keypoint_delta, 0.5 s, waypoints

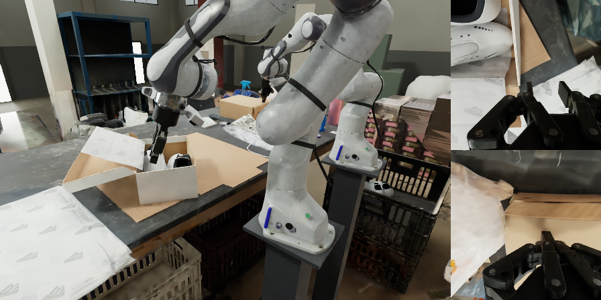R 263 399 1789, -4 97 25, -72 15 -68, 0. L -218 342 745, -33 94 -8, 24 0 -97, 42. Camera 540, 0 39 92, 100 -1 0

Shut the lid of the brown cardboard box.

R504499492496501496502499503 L500500500498500504501500496
